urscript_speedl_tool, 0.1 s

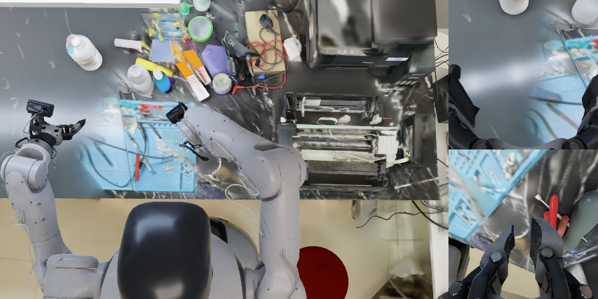R -67 1405 216, -2 100 -2, 76 2 66, 18. L -495 1311 276, 17 62 76, 98 -1 -20, 121. Camera 1484, 0 99 13, 100 0 0

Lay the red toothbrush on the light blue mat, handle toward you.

speedl(in_tool([-0.025, 0.087, 0.026, -0.03, -0.01, -0.18]), a=5) # right
rq_move(218) # right
speedl(in_tool([0.000, 0.000, 0.000, 0.00, 0.00, 0.00]), a=5) # left
rq_move(0) # left
